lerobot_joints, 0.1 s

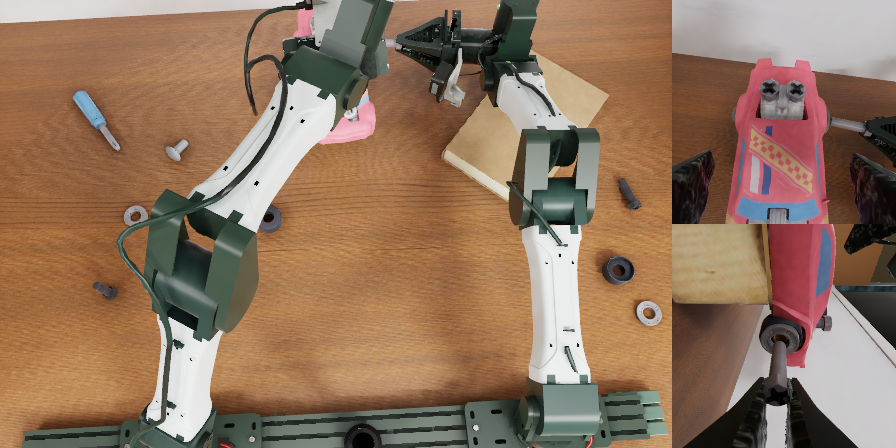R joints -3 168 135 21 -85 -100, 610 -104 100, 13 99 -2, 2 2 100, 18. L joints -30 127 113 -34 -24 -27, 539 15 191, 75 5 -66, 10 -99 4, 93. Camera 16 28 886, 33 -1 -94, -5 -100 -1
{"right_j1.pos": -2.6, "right_j2.pos": 168.1, "right_j3.pos": 134.7, "right_j4.pos": 21.5, "right_j5.pos": -84.7, "right_j6.pos": -99.7, "right_grip.pos": 19, "left_j1.pos": -30.3, "left_j2.pos": 126.6, "left_j3.pos": 113.0, "left_j4.pos": -34.0, "left_j5.pos": -24.4, "left_j6.pos": -27.3, "left_grip.pos": 99}

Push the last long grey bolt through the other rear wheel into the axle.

{"right_j1.pos": -2.6, "right_j2.pos": 168.1, "right_j3.pos": 134.7, "right_j4.pos": 21.5, "right_j5.pos": -84.7, "right_j6.pos": -99.7, "right_grip.pos": 4, "left_j1.pos": -30.0, "left_j2.pos": 128.0, "left_j3.pos": 113.5, "left_j4.pos": -33.5, "left_j5.pos": -24.0, "left_j6.pos": -26.7, "left_grip.pos": 100}
